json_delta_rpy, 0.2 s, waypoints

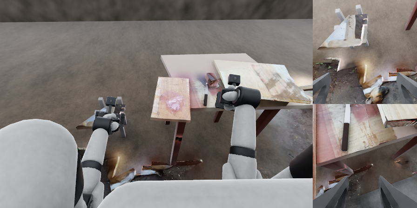R 556 -263 132, 65 -18 -74, -28 -96 0, 41. L 582 275 -3, 72 11 -69, -1 -99 -17, 89. Base. Camera 65 58 629, 70 -2 -72, -2 -100 1

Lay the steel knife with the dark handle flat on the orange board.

{"right": {"position": {"x": 0.1, "y": -0.2, "z": -0.1}, "rotation": {"roll": -0.1, "pitch": 0.0, "yaw": 0.0}}, "left": {"position": {"x": 0.1, "y": 0.0, "z": 0.2}, "rotation": {"roll": 0.1, "pitch": 0.0, "yaw": 0.0}}, "base": {"forward": 8.7, "left": 4.4, "turn_left": 0.0}}
